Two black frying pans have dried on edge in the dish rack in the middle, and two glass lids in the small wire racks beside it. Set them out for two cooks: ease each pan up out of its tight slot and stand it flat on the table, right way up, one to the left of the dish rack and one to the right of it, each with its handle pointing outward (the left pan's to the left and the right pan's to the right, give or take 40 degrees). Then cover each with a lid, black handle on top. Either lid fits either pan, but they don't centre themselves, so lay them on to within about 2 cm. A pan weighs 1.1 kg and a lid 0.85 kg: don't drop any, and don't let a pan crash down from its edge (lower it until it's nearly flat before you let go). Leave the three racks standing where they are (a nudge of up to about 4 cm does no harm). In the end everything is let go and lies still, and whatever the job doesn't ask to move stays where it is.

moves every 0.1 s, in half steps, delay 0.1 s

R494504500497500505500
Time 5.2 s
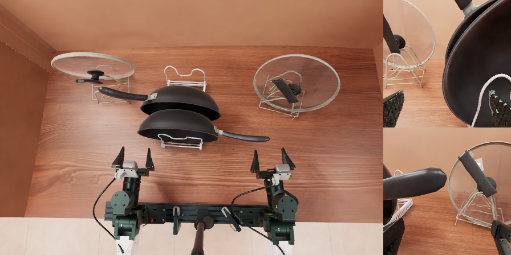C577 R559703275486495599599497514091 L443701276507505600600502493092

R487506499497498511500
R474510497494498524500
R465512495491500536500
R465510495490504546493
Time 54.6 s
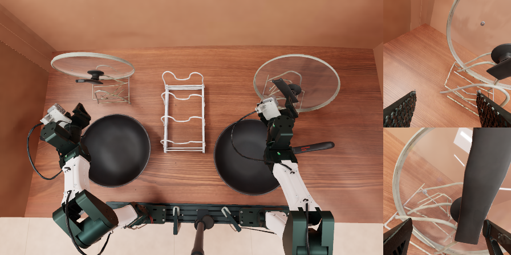C577 R574708322517536592574434512074 L377703319473536589588471538068

R506500498 L583600507492542525500
R506500498 L581612509488540526500
R504500499 L568634498475532515500
R504500499 L556646485464524506500
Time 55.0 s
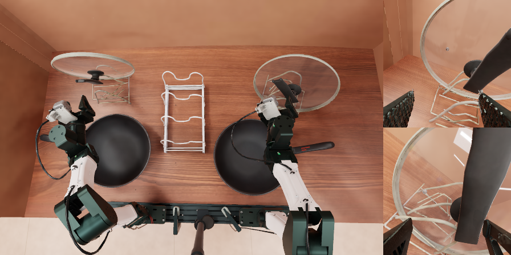C577 R574708322517536592574434512074 L384697323480516597596481523070

R504500499 L544640478461518500500
R504498499 L540632479463516500500
R506500498 L547624489471520508500
R506498498 L553620496479524514500
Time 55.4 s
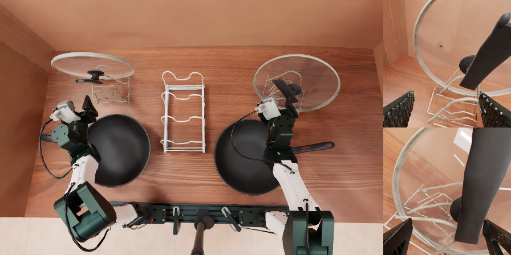C577 R574708322517536592574434512074 L385698324482515597596483521070

R504500499 L560624498478526516500
R504500499 L554638492469522508500
R504500499 L546638485464518504500
R504498499 L541634483463514502500
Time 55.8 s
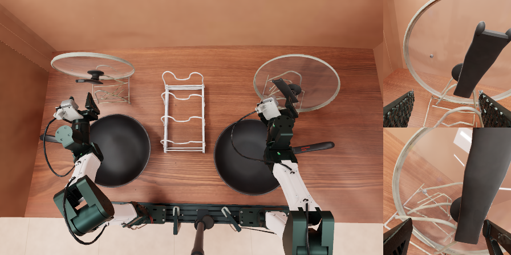C577 R574708322517536592574434512074 L388696326487507599598489514070

R504498499 L542630488469516506500
R506500498 L544626492471516508500
R506498498 L546632494469518508500
R504500499 L546630496470518510500
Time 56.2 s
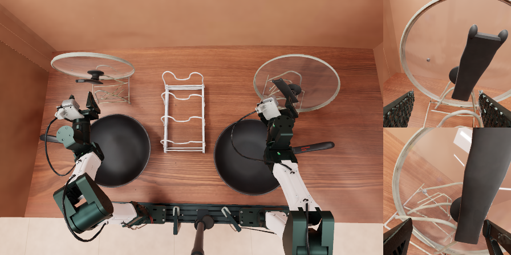C577 R574708322517536592574434512074 L389695327489502599599492511070

R504498499 L546626496472518510500
R504498499 L545626496472516510500
R504498499 L540628493467514507500
R506500498 L537630490464512506500
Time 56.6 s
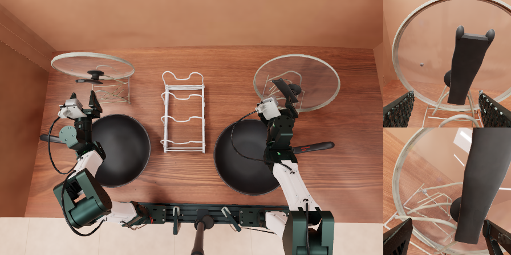C577 R574708322517536592574434512074 L391695328492498600600496508070

R506498498 L534626489466510503500
R504498499 L532626487466510503500
R504498499 L532626487466510503500
R504498499 L532626487464508504500
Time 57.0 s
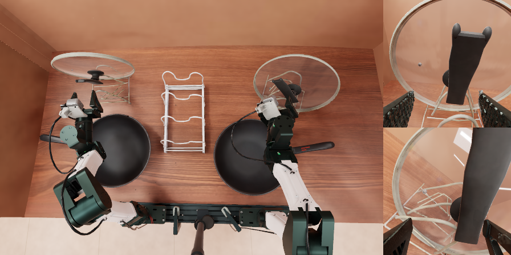C577 R574708322517536592574434512074 L392695329493498600600496507070

R504498499 L530626488464508504500
R504498499 L530626488466508503500
R506500498 L529626486466508503500
R504498499 L529626486465508501500
L529626486463508502500
L529626486463508502500
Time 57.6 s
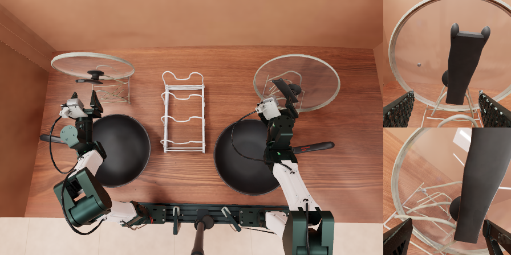C577 R574709322518536592574434512074 L392695329493498600600497507070

L529626486465508501500
L529624486466508503500
L529624486466508503500
R500496500 L529624486466508503500
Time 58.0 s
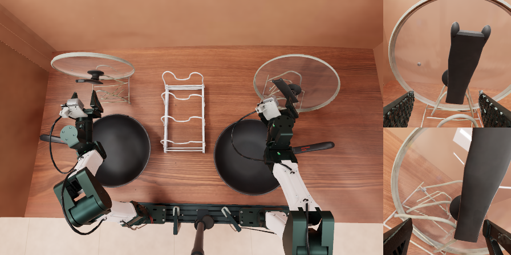C577 R575709322518536591574434512074 L392695329493498600600497507070

R501496502 L500500500500500500500
R501496502
R501496502 L502518499494500500500
R500496500 L512560497481502499500
L512578497475502501500
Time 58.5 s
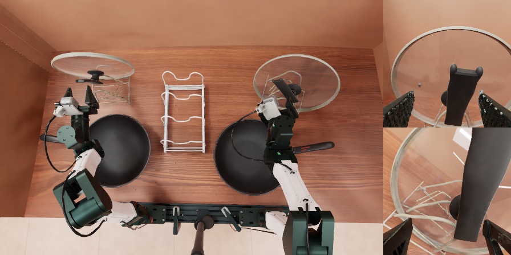C577 R575709322518536591574434512074 L391686329494488599600495506070

R500496500 L512580497476502502500
L512580497474502505500
L512580497474502505500
L512578497474502505500
